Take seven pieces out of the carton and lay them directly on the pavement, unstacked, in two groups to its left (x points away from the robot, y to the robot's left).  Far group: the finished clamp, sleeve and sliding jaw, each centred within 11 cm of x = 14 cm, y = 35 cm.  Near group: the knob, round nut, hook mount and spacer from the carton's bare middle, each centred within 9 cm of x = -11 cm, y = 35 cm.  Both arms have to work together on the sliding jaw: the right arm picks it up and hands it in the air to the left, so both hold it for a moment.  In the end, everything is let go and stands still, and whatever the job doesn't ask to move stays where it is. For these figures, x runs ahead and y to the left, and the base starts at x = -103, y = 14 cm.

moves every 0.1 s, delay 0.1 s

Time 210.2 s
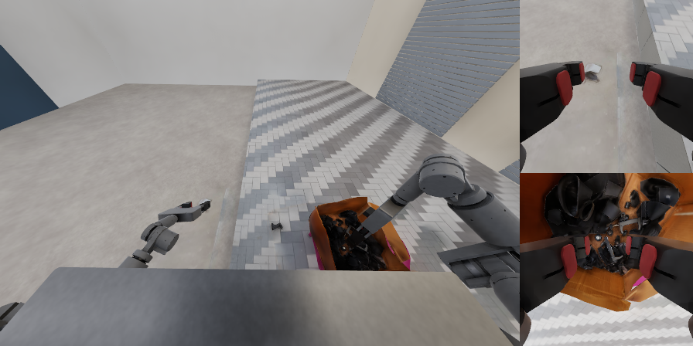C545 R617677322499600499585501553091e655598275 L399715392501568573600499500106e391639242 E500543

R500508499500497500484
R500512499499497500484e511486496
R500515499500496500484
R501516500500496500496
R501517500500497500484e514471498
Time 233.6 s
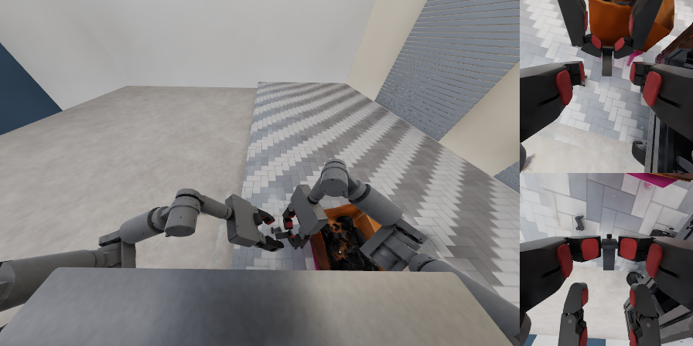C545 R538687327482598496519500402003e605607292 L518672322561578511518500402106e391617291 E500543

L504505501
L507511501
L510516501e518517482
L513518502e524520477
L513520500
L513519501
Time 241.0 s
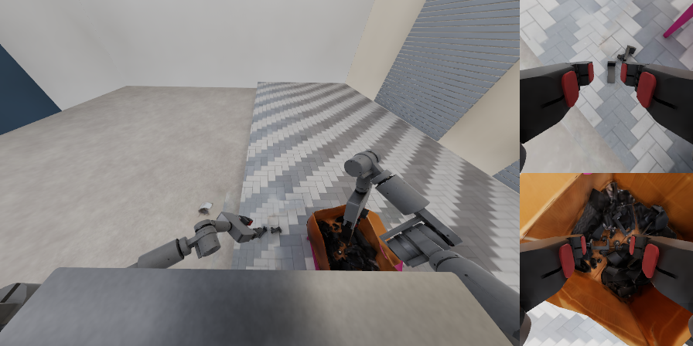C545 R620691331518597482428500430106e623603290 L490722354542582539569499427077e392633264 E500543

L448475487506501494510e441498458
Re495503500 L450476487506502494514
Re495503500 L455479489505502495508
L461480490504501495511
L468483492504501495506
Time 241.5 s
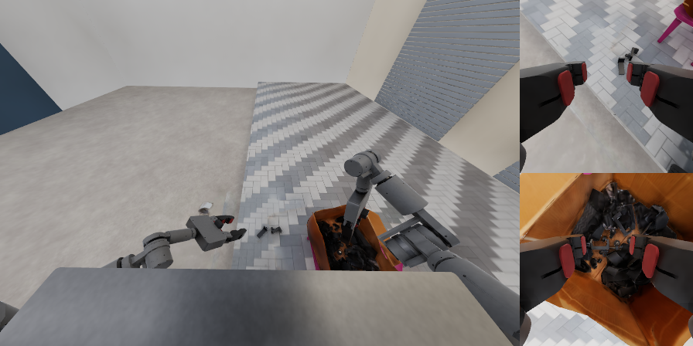C545 R620691331518597482428500431106e622603290 L465709349552572547567500426098e361630247 E500543

L473487492503501496510
L480490494502501498500
L485492496502501498511
L492496498
L497499498
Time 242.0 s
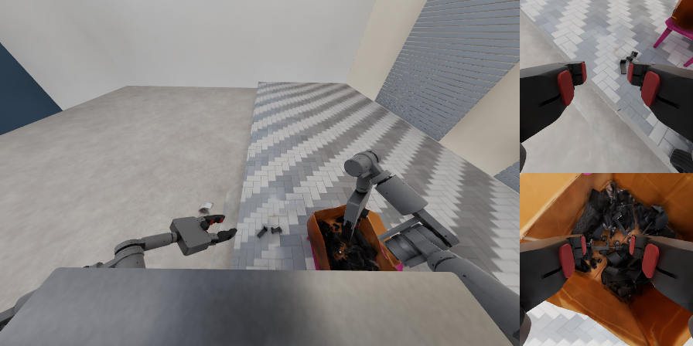C545 R620691331518597481428500431106e622603290 L453703347556567549566500425104e346621240 E500543

hold
hold
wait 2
R501502499500500500492
R501503499500500500492
R501506498500500500484
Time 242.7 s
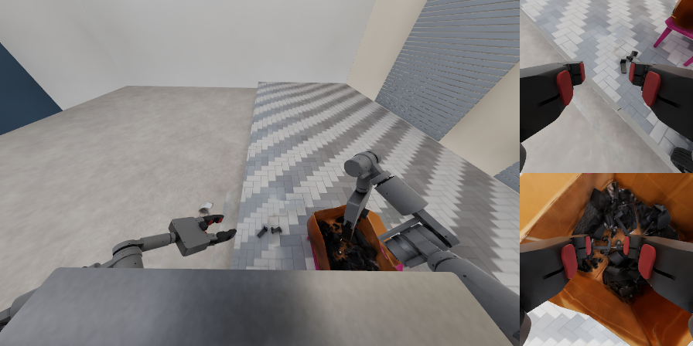C545 R621691331518597482428501431083e622604290 L453703347556566549566500425106e345620240 E500543

R502507498500500500484
R503511496499499500486
R504513495500499500484
R504516495500500500515
R504518495500500500484
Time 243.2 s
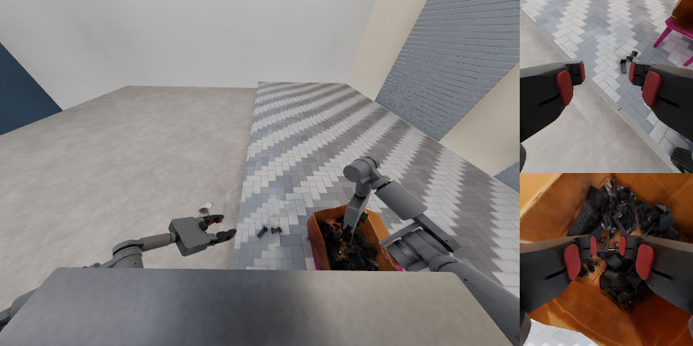C545 R621697328518597481428500430044e623606287 L453703347556566549566500425106e345620240 E500543

R504518496500500500510
R504518495500500500494
R503515497500500500522
R503514497
R502511498500500500510
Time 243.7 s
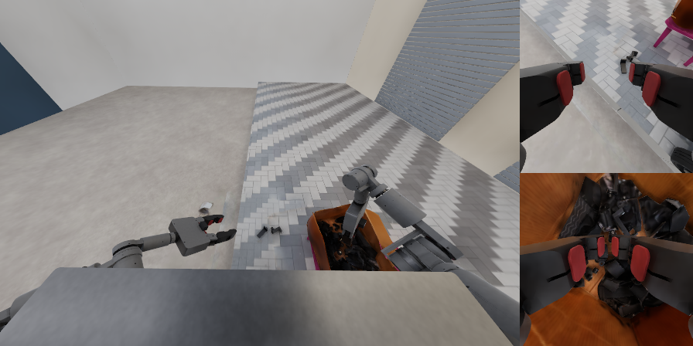C545 R623706326518597481428500431030e624610284 L453703347556566549566500425106e345620240 E500543

R502508498500500500511
R502506499500500500506
R501506499500500500506
R501506499500500500492
R501507499500500500492
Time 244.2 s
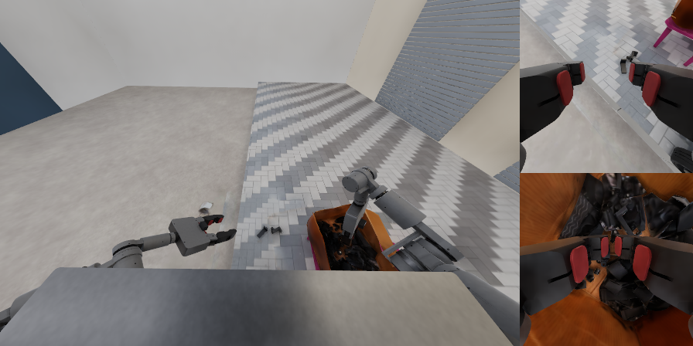C545 R624707327518597482428501430024e625610283 L453703347556566549566500425106e345620240 E500543

R501507499499500500485
R503507497499500500487e497503498
R500500500500500500496
R500500500
R501502498
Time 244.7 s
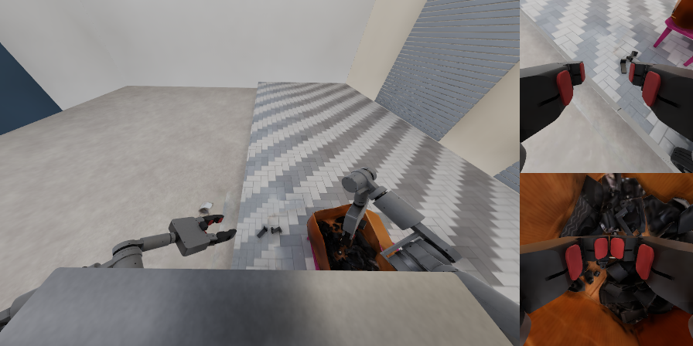C545 R624708326518597482428500430002e624611282 L453703347556566549566500425106e345620240 E500543

R501502499
hold
hold
R499495501
R499491501
R498487502
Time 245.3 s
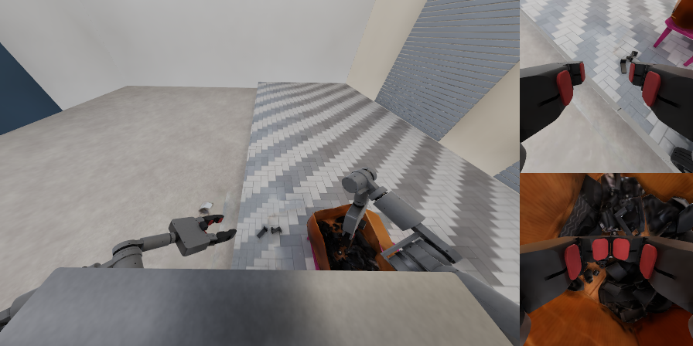C545 R624707326518597482428501430002e624611282 L453703347556566549566500425106e345620240 E500543

R497484503
R496483504499500500540
R497483503499500500540
R497486503500500500540
R498489502500500500540
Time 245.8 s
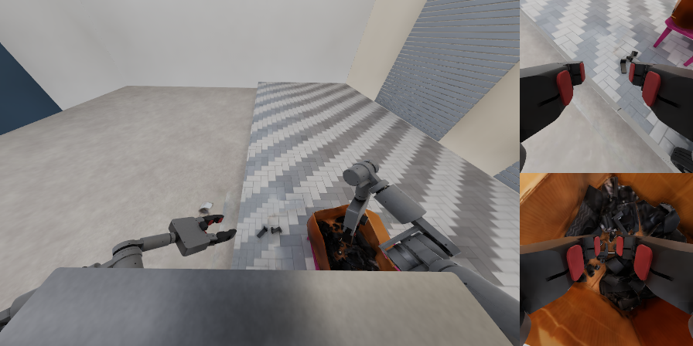C545 R623700327518597481428500430047e623608286 L453703347556566549566500425106e345620240 E500543

R499494501500500500540
R500498501500500500534
R500500501500500500532
R500500500500500500516
hold
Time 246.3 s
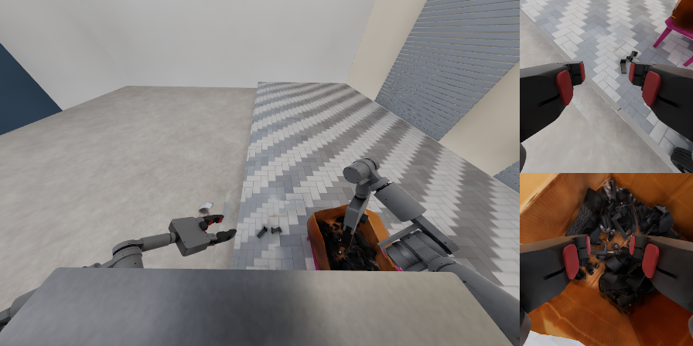C545 R622697327518596480428499431103e622607287 L453703346556566549566500425106e345620240 E500543

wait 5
R500500501499500499492
R500501501499500499492
R500502502498500498484
R500502501497500497484
R500503502497500496486
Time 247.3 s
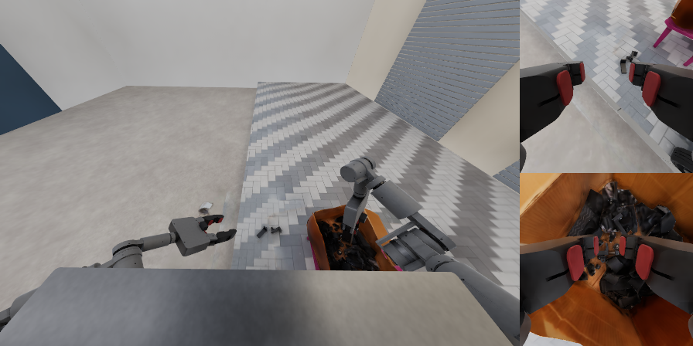C545 R622698328520596479428499431070e620606289 L453703346556566549566500425106e345620240 E500543

R500504501496500496484
R501507500497500497518
R502509499498500498484
R503511497498500499515
R503513496
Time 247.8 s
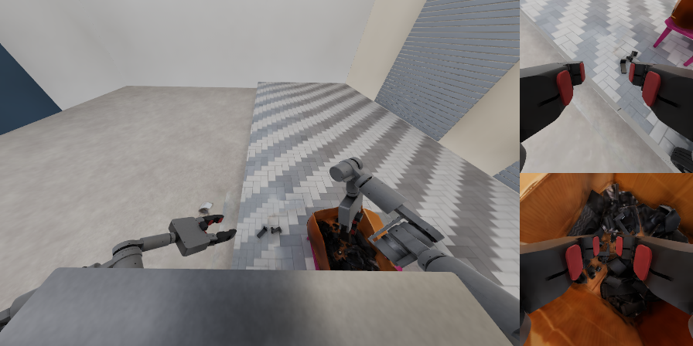C545 R623701329525593474428500431032e614604292 L453703346556566549566500425106e345620240 E500543

R503513496500500500517
R503514495
R502512496499500500507e496507496
R503509497499500500510e495505497
R502505498
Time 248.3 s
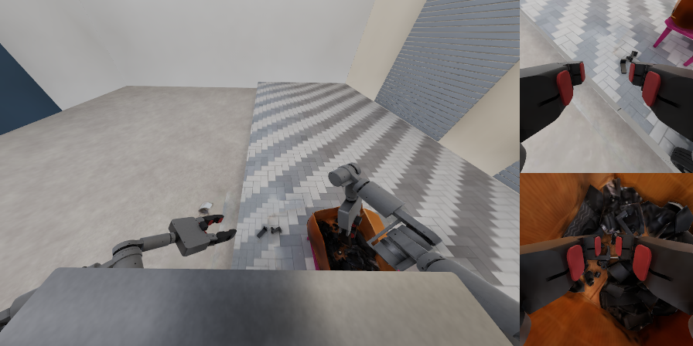C545 R625707327526593473428500430041e613606291 L453703346556566549566500425106e345620240 E500543

R500504497500500500509
R500502498500500500484
R500501499500500500484
R499502498500500500486
R500502499500500500487
